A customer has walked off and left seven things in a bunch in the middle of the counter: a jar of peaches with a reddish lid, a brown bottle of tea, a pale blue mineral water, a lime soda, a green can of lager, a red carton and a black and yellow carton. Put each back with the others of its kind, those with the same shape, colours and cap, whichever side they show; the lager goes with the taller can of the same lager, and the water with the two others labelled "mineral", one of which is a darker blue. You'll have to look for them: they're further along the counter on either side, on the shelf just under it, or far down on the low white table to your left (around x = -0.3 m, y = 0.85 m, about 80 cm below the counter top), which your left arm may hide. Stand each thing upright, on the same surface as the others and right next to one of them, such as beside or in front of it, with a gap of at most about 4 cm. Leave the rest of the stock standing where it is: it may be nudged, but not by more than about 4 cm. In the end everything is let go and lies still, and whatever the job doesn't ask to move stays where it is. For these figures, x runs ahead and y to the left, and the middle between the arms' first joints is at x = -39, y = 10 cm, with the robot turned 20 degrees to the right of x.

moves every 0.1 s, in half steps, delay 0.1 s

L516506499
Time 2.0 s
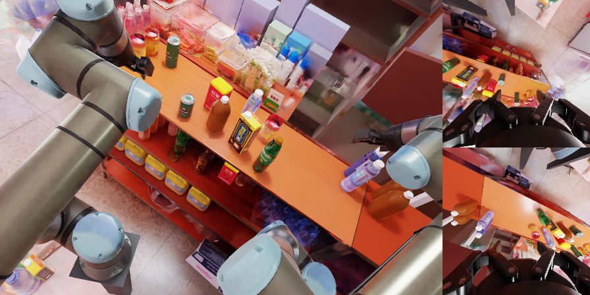C552 R648629367511586549401504516088 L468629395509586550401501516088

L530514498
L562528496
L580538492502502500500
L612548490504508499500
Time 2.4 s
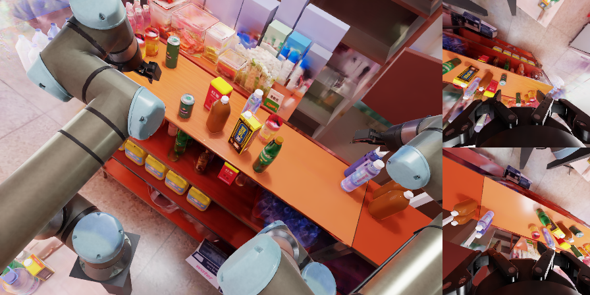C552 R648629367511586549401504516088 L477633394509586550401501517088

L626554487506512499500
L640558486510516498500
L640558484512518498500
L642558484511520496500
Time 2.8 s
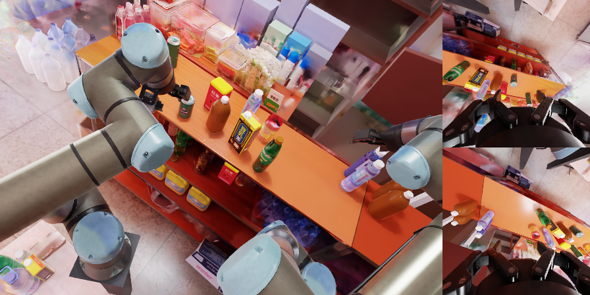C552 R648629367511586549401504516088 L501643392515583554403500526088

L642558484511522496500
L642560484511522496500
L642558484513524495500
L642558484511524496500
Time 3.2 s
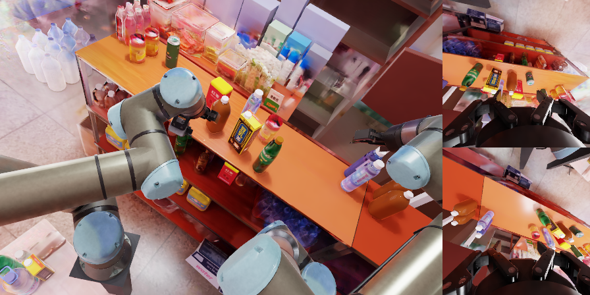C552 R648629367511586549401504516088 L527654389525578557408501539088

L642560484511524496500
L640560484511522496500
L640560484513522493500
L640560484511524494500
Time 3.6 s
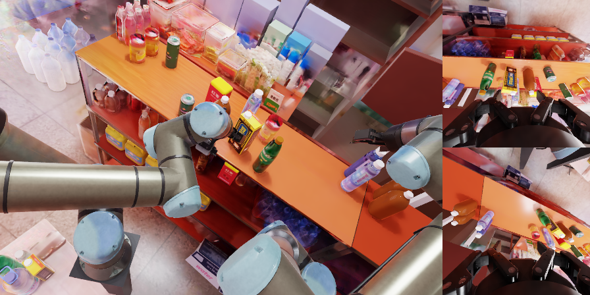C552 R648629367511586549401504516088 L552664386536573558414501552088

L640562484511524494500
L638562487509524494500
L635562489511522494500
L614556499507518495500
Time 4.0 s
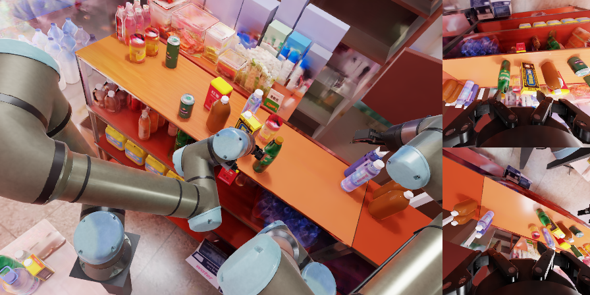C552 R648629367511586549401504516088 L577675384547567557423500564088

L597550505507514495500
L564540514504508497500
L546534515
L521518512
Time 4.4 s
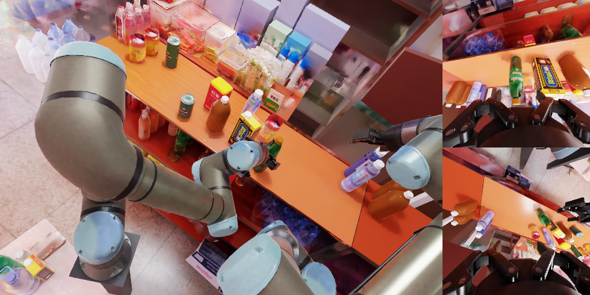C552 R648629367511586549401504516088 L591683386552565556427500569088

L511508506
hold
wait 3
L508506509
L515514515
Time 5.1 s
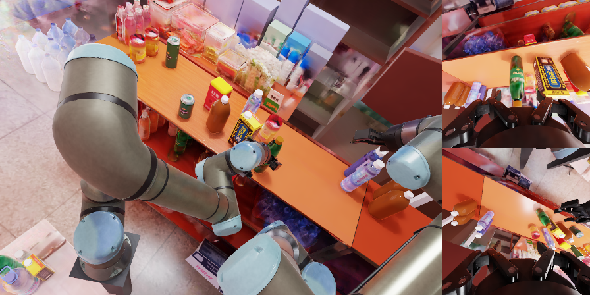C552 R648629367511586549401504516088 L593684386552564556427500569088

L531532531
L540544539
L546554548
L544554546
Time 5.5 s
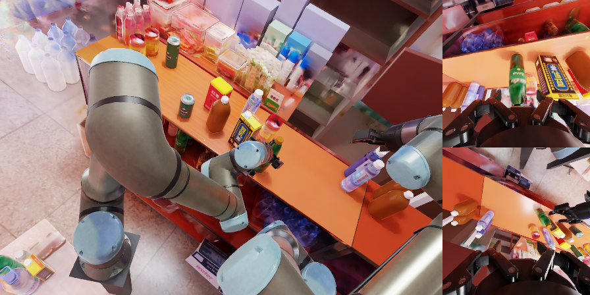C552 R648629367511586549401504516088 L599691393552564556427500569088

L537546542
L531538534
L524528526
L520526520
